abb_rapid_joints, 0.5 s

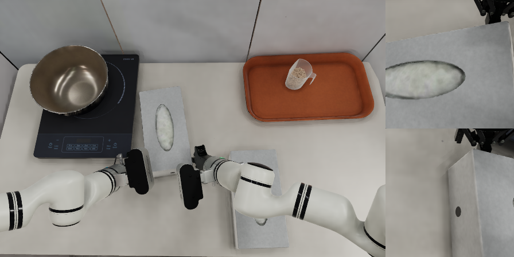R joints 50 109 -143 -76 -148 -48 154, 386 16 49, 39 34 -85, 88 15 46, 0. L joints -44 -79 164 95 -24 -36 -14, 371 163 48, 43 -22 -87, -90 -16 -40, 0. Camera 158 -1 858, 37 3 -93, 1 -100 -3
T_ROB_R: MoveAbsJ [49.7,109.1,-143.4,-75.6,-148.2,-48.3,154.3], vmax, fine, tool0;
T_ROB_R: g_MoveTo 0.0;
T_ROB_L: MoveAbsJ [-44.2,-78.9,164.4,94.7,-23.9,-36.3,-14.1], vmax, fine, tool0;
T_ROB_L: g_MoveTo 0.0;

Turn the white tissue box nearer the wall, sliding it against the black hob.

T_ROB_R: MoveAbsJ [47.6,117.8,-141.6,-78.2,-156.9,-54.7,166.0], vmax, fine, tool0;
T_ROB_L: MoveAbsJ [-43.6,-72.2,166.7,95.1,-30.1,-28.7,-1.0], vmax, fine, tool0;
